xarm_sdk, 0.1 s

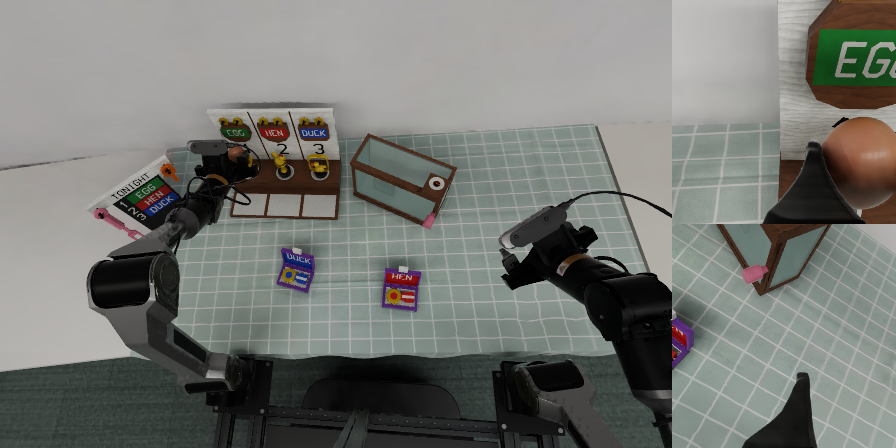R 217 -261 248, 60 10 -79, 48 -84 26, 65. L 496 325 137, 88 -3 -48, -4 -100 0, 41. Camera 0 0 850, 39 10 -91, 2 -100 -9
right.set_servo_cartesian([217.1, -261.2, 247.8, 161.8, -33.4, 40.0])
right.set_gripper_position(557)
left.set_servo_cartesian([495.5, 325.0, 137.4, -179.5, -61.2, -2.5])
left.set_gripper_position(353)

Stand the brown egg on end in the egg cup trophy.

right.set_servo_cartesian([217.0, -261.2, 247.5, 161.9, -33.3, 39.9])
right.set_gripper_position(561)
left.set_servo_cartesian([501.4, 321.0, 146.8, -180.5, -63.8, -2.1])
left.set_gripper_position(309)
